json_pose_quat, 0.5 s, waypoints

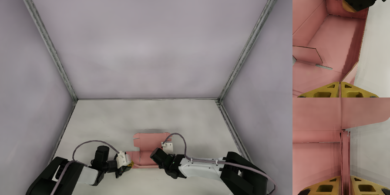R 269 -76 33, 61 -1 -79, 0 -100 1, 6. L 232 110 43, 26 -86 -43, -96 -28 -2, 0. Camera -73 42 861, 70 -2 -71, -1 -100 1
{"right": {"position": [0.269, -0.076, 0.033], "rotation": [0.007, 0.947, 0.002, 0.320], "gripper": 0.006}, "left": {"position": [0.232, 0.110, 0.043], "rotation": [0.311, 0.674, -0.513, 0.431], "gripper": 0.000}}

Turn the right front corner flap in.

{"right": {"rotation": [0.008, 0.946, 0.005, 0.323], "gripper": 0.003}, "left": {"position": [0.250, 0.098, 0.037], "rotation": [0.321, 0.682, -0.509, 0.416]}}
